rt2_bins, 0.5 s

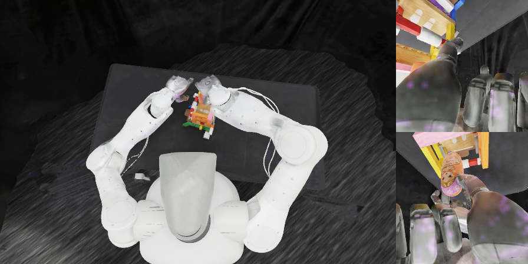R 515 -37 298, 16 2 -99, -95 -27 -16, 26, tips -44 -79 197, -44 -116 199, -24 -78 98, -3 -82 92, 18 -87 80. L 585 39 218, 34 -20 -92, 90 -19 38, 57, tips -51 61 200, -50 128 200, -25 75 101, -5 78 96, 15 80 86. Camera 42 -27 1288, 30 1 -96, 2 -100 -1

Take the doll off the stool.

0 131 112 145 128 128 122 255 128 128 128 128 128 128 128 128 128 128 128 128 128 128 128 128 128 128 128 128 128 96 128 128 128 128 128 128 128 128 128 128 128 128 128 128 128
